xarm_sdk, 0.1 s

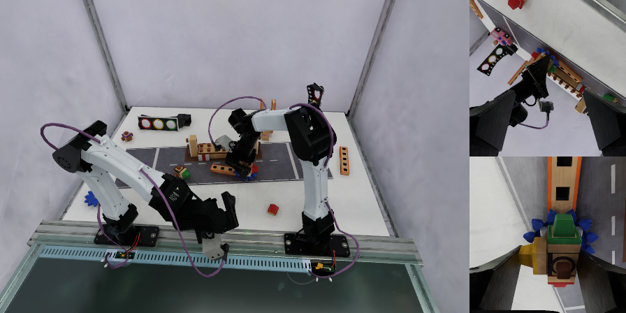R 280 -66 44, 4 32 -95, 99 -17 -2, 63. L 38 -8 136, 51 -49 -70, -7 79 -61, 87. Camera -459 -83 819, 72 5 -69, 6 -100 -1
right.set_servo_cartesian([279.9, -66.4, 44.0, -178.9, -18.5, 79.8])
right.set_gripper_position(616)
left.set_servo_cartesian([37.6, -7.9, 135.7, -139.1, 21.7, -157.1])
left.set_gripper_position(848)

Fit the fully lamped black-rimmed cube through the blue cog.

right.set_servo_cartesian([279.4, -65.1, 43.2, -178.3, -18.9, 79.6])
right.set_gripper_position(214)
left.set_gripper_position(846)
